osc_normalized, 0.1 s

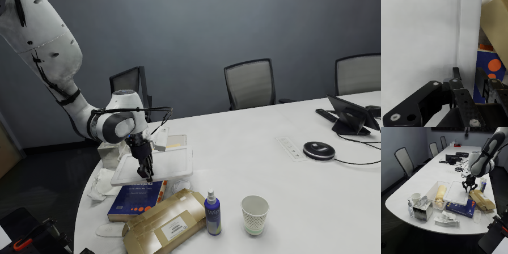R 523 -28 143, 4 -2 -100, -84 -55 -2, 26. Camera 132 -537 658, 71 52 -46, 54 -83 -11

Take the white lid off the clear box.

[-0.060, 0.004, -0.055, -0.004, -0.006, -0.001, 1.00]
